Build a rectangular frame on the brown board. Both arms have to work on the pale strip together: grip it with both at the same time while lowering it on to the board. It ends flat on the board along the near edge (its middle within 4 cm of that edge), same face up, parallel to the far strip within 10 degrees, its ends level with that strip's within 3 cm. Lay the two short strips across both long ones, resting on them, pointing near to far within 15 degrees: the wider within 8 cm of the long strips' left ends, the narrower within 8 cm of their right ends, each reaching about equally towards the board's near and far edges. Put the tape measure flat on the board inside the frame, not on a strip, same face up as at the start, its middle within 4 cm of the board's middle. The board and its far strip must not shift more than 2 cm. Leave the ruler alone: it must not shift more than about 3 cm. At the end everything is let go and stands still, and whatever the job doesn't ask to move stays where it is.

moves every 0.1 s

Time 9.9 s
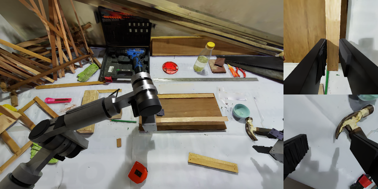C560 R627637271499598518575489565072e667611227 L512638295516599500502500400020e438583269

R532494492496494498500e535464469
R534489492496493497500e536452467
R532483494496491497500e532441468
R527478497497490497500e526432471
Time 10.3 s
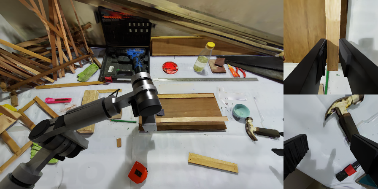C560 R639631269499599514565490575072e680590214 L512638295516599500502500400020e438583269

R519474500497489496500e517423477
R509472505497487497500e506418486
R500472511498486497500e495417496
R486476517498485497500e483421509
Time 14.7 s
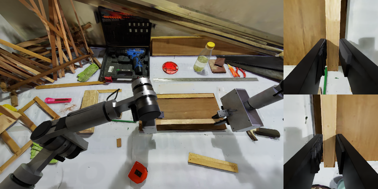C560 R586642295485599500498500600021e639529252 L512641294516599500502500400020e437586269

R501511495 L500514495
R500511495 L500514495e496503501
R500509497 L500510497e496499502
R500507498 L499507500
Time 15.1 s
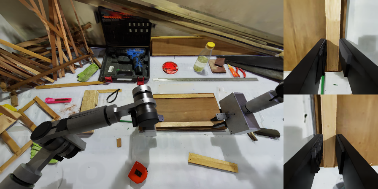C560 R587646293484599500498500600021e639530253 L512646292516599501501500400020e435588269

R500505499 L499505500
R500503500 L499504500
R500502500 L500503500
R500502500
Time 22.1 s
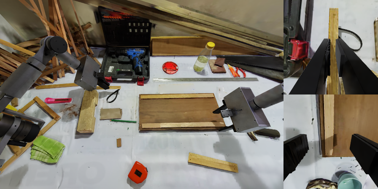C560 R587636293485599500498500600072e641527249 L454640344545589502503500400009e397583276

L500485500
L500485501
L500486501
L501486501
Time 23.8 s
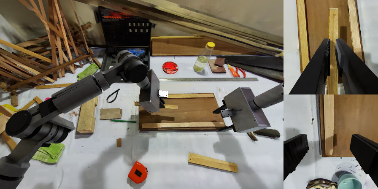C560 R587636293485599500498500600072e641527249 L526631309546589496491500400009e434571271

L524503477e515496494
L503500497
L500500500
hold
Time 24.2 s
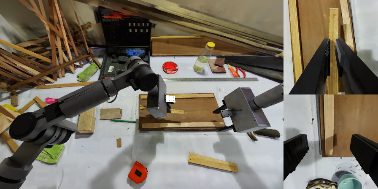C560 R587636293485599500498500600072e640527249 L530631306545589495490500401009e437570270

hold
R494499501e499502502
R480497506501500502500e495506508
R463494512501501504500e490511514
R448492514501502506500e485517520
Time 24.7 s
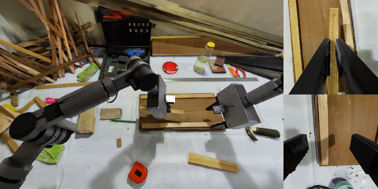C560 R575633297480598501499498600072e638530253 L530631306545589495490500401009e437570270

R439490514501503508500e483521521
R436488514500504509500e482524522
R438487512500505509500e482525521
R446487509499505509500e484523517
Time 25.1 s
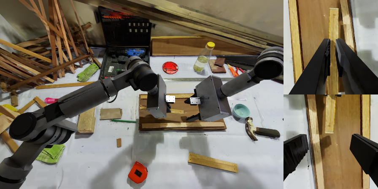C560 R549628303468595504506498600072e631540262 L530631306545589495490500401009e437570270

R459489506498505508500e488519513
R477493504498504505500e493512507
R492498501e497504503
hold
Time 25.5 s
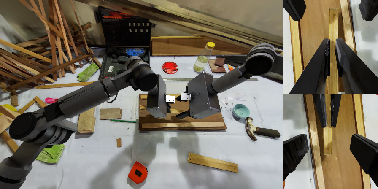C560 R540625305462592503510501599072e628544265 L530631306545589495490500401009e437570270

hold
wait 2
R500507500e500502501
R500521498e500508503
R501524497e500509503
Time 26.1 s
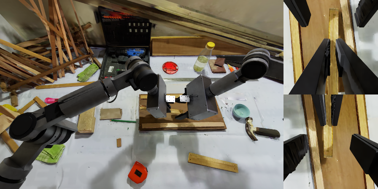C560 R540630304462592503511501599072e628546265 L530631306545589495490500401009e437570270

R501513498e500505502
R500503500
hold
hold
hold
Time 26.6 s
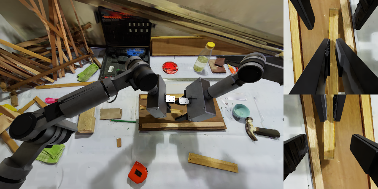C560 R541633304462593503510501599072e628547266 L530631306545589495490500401009e437570270

R500499500501500500460
R500499500501500500460
R500500500500500500461
R500500500500500500472
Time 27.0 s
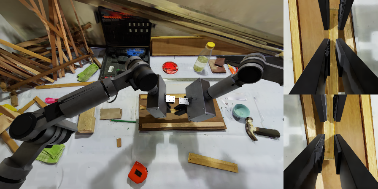C560 R540633304462593504510500599012e628547266 L530631306545589495490500401009e437570270

R500500500500499500493
hold
hold
hold
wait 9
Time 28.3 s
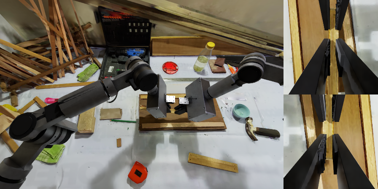C560 R541633304462593504510500600010e628547266 L530631306545589495490500401009e437570270

L500500500500500500522
L500500500500500500522
L500500500500500500505
hold
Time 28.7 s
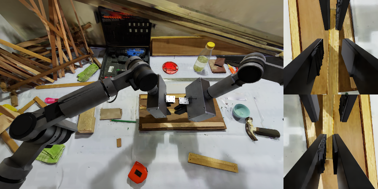C560 R540633304462593504510500600010e628547266 L530631306545589495490500401031e437570270

hold
hold
L500494500500500500540
L500488500500500500540
L501485500500500500516
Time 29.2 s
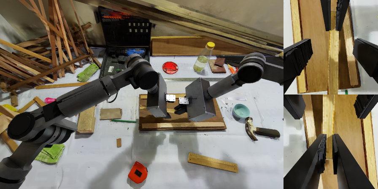C560 R540633304462593504510500600010e628547266 L529628306545589496490500400071e438569269

L501485500
L500488501
L500494500
hold
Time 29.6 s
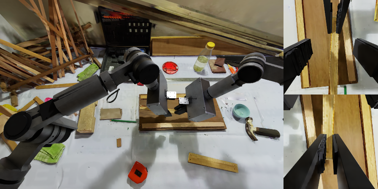C560 R540633304462593504510500600010e628547266 L529625306545589496491500400072e438567269

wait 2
R501500500500501500500e500499500
R504500500500503499500e501497499
R507500500500505498500e502496498
R511500500500507497500e504494496
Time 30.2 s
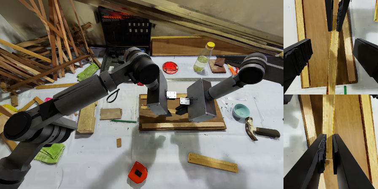C560 R543633304465593505515501599010e629546265 L529625306545589496491500400072e438567269

R515500500499510497500e505492495
R517500499499512497500e507490494
R519500499500513496500e507490493
R522499499501515496500e508489492
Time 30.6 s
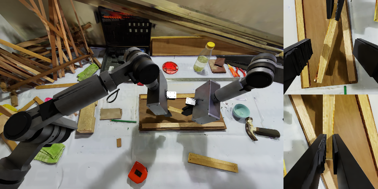C560 R550633303471595510534501594010e631542262 L529625306545589496491500400072e438567269

R524499499501516496500e510488490
R526499499501517497500e510487490
R527499499501519497500e511487489
R528498498501520497500e511488488
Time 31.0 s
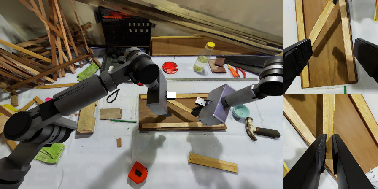C560 R562633303480596518559497581010e636536258 L529625306545589496491500400072e438567269

R528498497502520499500e512488487
R528498497502520500500e513488486
R528498497502520500500e512489487
R526498496503520500500e511490487
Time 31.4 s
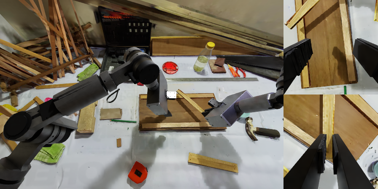C560 R574633301488596525581495558010e641532252 L529625306545589496491500400072e438567269

R525498495503519501500e511491487
R524499494502518502500e512492487
R523499494502518502500e511494488
R521499494503517502500e510494488
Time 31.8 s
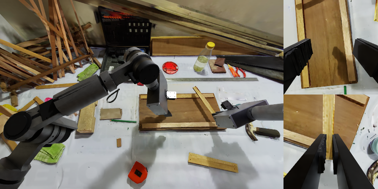C560 R584632298494595532594495533010e645529247 L529625306545589496491500400072e438567269

R518499493503515503500e510495488
R516500494502514503500e509496489
R514500494502513503500e508497491
R511500494501510503500e507498492
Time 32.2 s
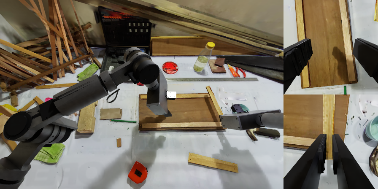C560 R591632295497593536599498513010e649527242 L529625306545589496491500400072e438567269

R509500496501508502500e505498493
R506500497501506502500e503498495
R503500498501503501500e502499497
Re501500499
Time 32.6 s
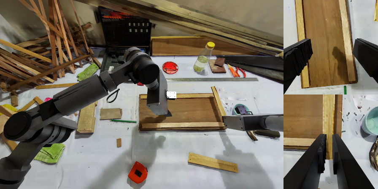C560 R593632295498593537600500506010e650526241 L529625306545589496491500400072e438567269

hold
hold
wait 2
R500506500
R500512500
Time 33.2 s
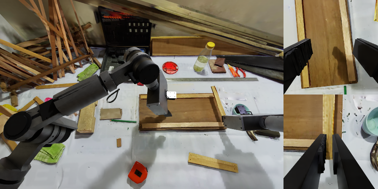C560 R593633295497593538600500506010e650527241 L529625306545589496491500400072e438567269

R500514499
R500515499
R500515499
R500515499
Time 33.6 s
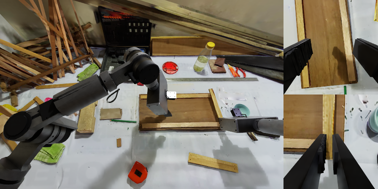C560 R592639295498593538600500505010e648528244 L529625306545589496491500400072e438567269

R500514499
R501510499
R501507499
R500507500e492497503
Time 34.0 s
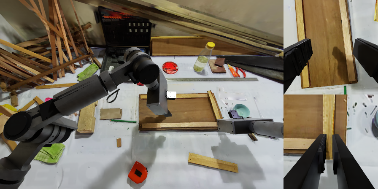C560 R593644294498593537600500506010e646528246 L529625306545589496491500400072e438567269

R500506500e492496503
R501504500
R500502500500500500520
R500500500500500500520
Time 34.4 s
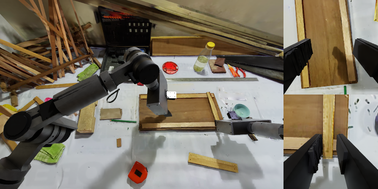C560 R593645294498593537600500506027e644528247 L529625306545589496491500400072e438567269

R500500500500500500506
hold
hold
hold
R500494500500500500540
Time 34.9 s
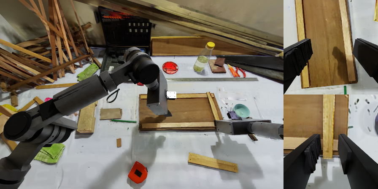C560 R593645294498593537600500506042e644527247 L529625306545589496491500400072e438567269

R500488500500500500540
R500485500500500500516
R500485501
R499486501
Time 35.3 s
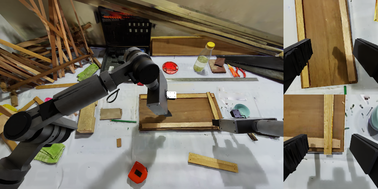C560 R593639294498593537600500505071e646526244 L529625306545589496491500400072e438567269

R499486500
R500487500
R500493501
R500498501e498496498
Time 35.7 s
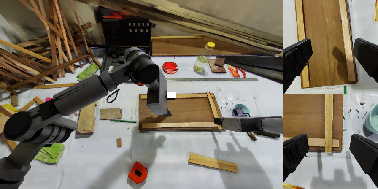C560 R593635294498593537600500505071e648525242 L529625306545589496491500400072e438567269

Re497496499
hold
hold
hold
L494500501e492501504
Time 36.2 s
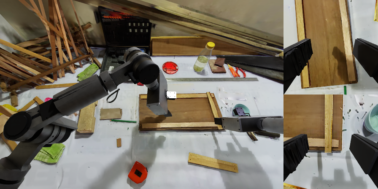C560 R593635294498593537600500505071e647524242 L529624306545589496490500400072e436567270

L477498504498501499500e475503511
L454494508496501498500e453506517
L433492511496500498500e434509518
L418489510497500498500e422510513
